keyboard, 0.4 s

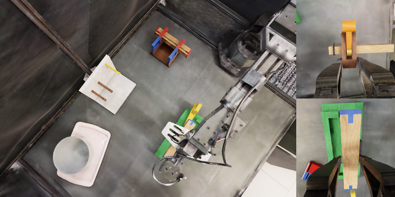R 107 655 -25, -3 100 -4, -80 0 60, 28. L 138 640 -267, 3 100 5, 67 1 -74, 24. Camera 766, 0 98 18, 100 0 0

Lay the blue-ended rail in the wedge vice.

R> d9 f14 s2 x28 L> x24
